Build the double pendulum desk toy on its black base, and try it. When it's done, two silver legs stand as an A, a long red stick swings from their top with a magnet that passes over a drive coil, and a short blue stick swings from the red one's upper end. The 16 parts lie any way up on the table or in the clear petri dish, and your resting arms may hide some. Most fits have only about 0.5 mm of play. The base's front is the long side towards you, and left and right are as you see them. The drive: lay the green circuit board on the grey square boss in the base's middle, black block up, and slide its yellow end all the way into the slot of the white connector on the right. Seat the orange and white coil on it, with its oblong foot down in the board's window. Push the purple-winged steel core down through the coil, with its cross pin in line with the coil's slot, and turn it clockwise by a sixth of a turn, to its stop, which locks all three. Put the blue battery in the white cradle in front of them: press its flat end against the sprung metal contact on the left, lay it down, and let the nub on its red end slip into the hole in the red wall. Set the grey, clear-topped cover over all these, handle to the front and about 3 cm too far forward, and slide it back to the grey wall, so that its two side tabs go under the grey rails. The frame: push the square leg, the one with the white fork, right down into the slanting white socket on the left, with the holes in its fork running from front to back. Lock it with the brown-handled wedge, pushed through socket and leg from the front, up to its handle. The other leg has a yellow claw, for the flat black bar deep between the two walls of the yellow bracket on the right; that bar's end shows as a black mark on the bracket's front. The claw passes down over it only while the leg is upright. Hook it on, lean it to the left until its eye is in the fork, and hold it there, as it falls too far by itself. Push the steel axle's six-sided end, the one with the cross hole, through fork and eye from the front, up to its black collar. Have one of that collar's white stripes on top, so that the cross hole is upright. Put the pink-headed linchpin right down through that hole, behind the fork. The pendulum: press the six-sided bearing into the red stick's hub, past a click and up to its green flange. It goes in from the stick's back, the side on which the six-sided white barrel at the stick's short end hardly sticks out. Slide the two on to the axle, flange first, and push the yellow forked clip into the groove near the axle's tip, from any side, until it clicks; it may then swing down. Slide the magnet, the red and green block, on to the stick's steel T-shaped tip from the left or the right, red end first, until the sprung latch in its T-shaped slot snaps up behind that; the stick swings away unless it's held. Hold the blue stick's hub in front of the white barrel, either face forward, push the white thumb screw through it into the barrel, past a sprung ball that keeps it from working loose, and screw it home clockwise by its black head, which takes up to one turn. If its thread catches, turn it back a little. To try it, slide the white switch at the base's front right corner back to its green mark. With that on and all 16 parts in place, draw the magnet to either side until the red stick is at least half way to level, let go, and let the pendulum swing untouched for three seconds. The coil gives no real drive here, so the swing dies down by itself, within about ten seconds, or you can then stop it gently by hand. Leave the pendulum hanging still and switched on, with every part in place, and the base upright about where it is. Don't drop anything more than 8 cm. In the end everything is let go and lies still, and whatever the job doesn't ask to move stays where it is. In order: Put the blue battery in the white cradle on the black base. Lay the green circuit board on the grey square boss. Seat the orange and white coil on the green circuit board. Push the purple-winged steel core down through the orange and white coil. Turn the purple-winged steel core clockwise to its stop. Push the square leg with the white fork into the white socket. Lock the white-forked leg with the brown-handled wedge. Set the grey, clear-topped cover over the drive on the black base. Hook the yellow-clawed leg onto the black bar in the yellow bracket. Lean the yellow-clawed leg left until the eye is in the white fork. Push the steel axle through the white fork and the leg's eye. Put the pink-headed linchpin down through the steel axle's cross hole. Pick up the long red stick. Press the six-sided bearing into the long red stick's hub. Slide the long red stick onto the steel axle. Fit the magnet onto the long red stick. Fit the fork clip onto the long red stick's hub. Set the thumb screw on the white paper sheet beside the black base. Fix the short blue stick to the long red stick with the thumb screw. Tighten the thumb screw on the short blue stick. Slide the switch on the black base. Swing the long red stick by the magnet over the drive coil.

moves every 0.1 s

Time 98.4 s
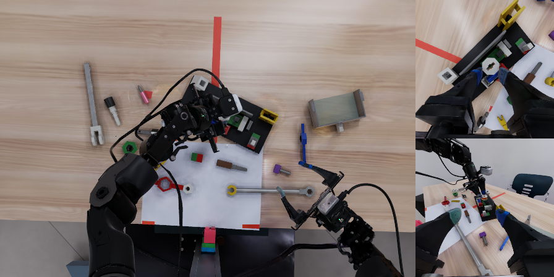C585 R541769256425503566566501575069e579720196 L506789290547587517535500406032e453724241

L506506501
L505504500e506495505
L503501500e502495505
hold
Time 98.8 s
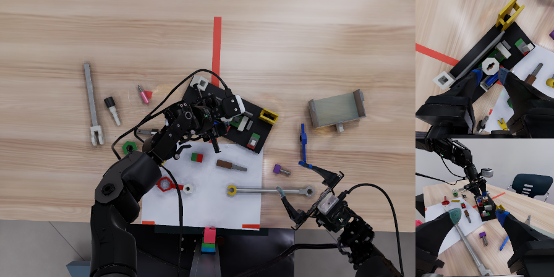C585 R541769256425503566566501575069e579720196 L507791290547587516533499406032e455723242

hold
hold
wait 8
L500503500
L499506500
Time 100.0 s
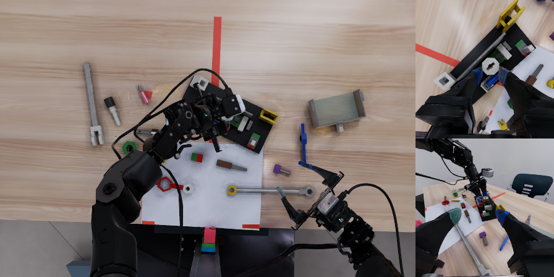C585 R541769256425503566566501575069e579720196 L508791291548586516534499406032e456723242

L498508500501501501490
L497508500
L498504499
L499502499
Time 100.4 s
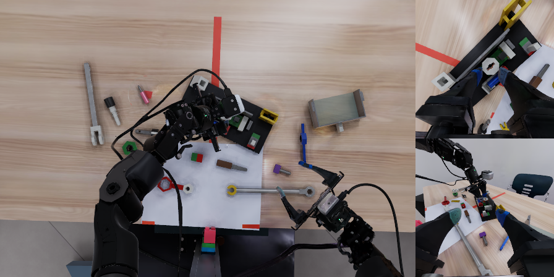C585 R541769256425503566566501575069e579720196 L507793291547586518534501406032e457723242

L499501499
hold
hold
hold
hold
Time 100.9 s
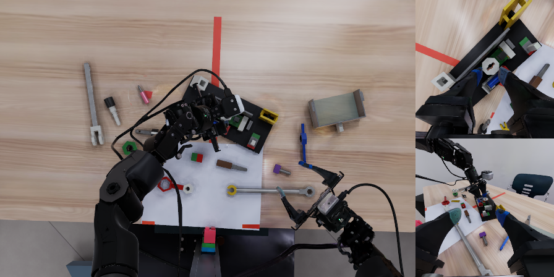C585 R541769256425503566566501575069e579720196 L507793291547587517533501406032e457723242

hold
L498501500
L498501500
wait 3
L499501501501499501490
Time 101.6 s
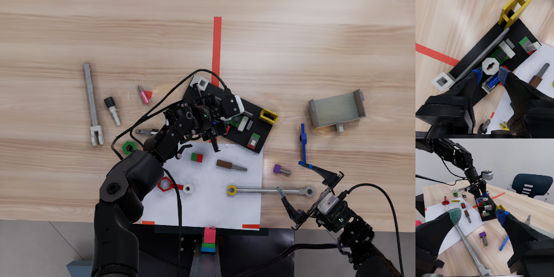C585 R541769256425503566566501575069e579720196 L507793291547587517533501406032e457723242

L498501501
hold
hold
hold
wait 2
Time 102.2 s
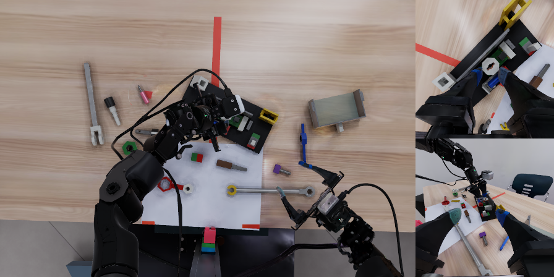C585 R541769256425503566566501575069e579720196 L507793291547586518533502406032e457723242

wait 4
L501501499
L502503498499501499490
L503502498
L501502498
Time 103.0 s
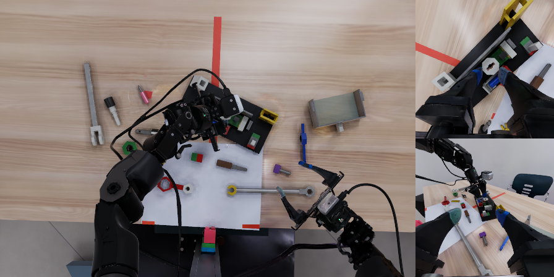C585 R541769256425503566566501575069e579720196 L507793291547586518533501406032e457723243

L500500500
L500500500
hold
hold
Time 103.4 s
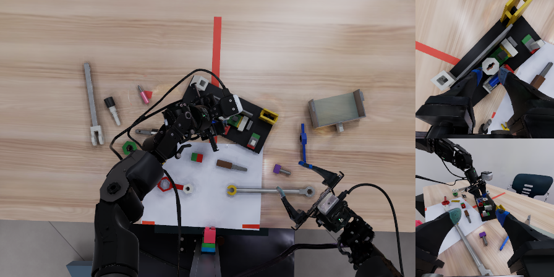C585 R541769256425503566566501575069e579720196 L506794291547587518533501406032e457723243

hold
L502499499
L503499498
L505499497500500500490
L504499498
L503499499
hold
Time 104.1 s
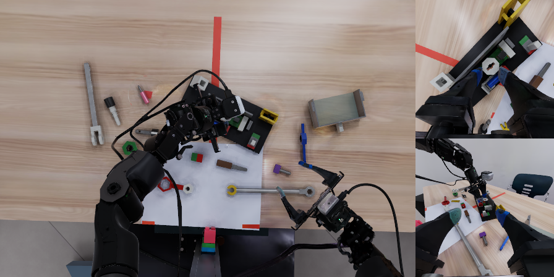C585 R541769256425503566566501575069e579720196 L507793291546587517532502405032e457723242

hold
R503506500498498496479
R505512500496495492479
R509518499494492489489 L501500499500499500514
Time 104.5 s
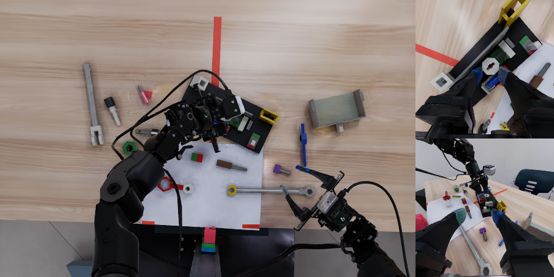C585 R542773255422511562562500578049e580720197 L507793291546587518533502405032e457723242

R511520500493491487500
R512522500492491486500 L497489497
R511522500493491486500 L490479496500500499493
R511522501493491486500 L485471495503499496491
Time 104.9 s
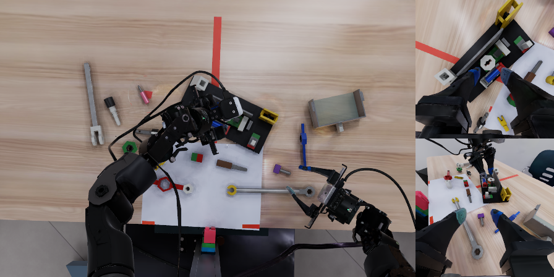C585 R546782255419533549551497586049e580719202 L505788289548586518533501406039e451723241

R511521500492492487500 L482469492504498493494
R507512501496495492500 L489481492503499495500
R505513501496494492500 L491491492505498493534
R507519499493492489500 L490495487507497487534
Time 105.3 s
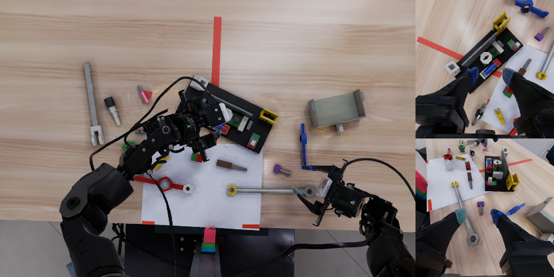C585 R549788254420546539542498591049e580719205 L502781286555580523535503406048e440723236

R509518502494493489500 L481497485507495486521
R508516501495494491500 L480497485507494486505
R504509501497497495500 L485495485508495485500
R501502501e501497507 L484496484508496485500
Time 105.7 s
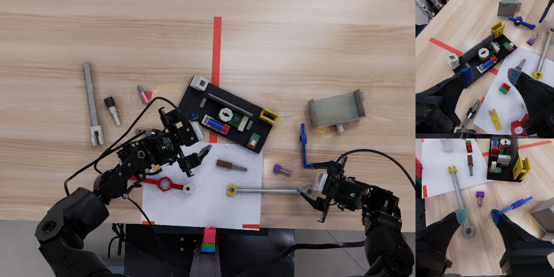C585 R552794254424558529535500594049e578720210 L495779279571560536543504410069e428723224

Re502496505 L482497485508495486500
L482497485507495486500
R500499502 L483497485507495486500
R500499502 L481498486507495486500
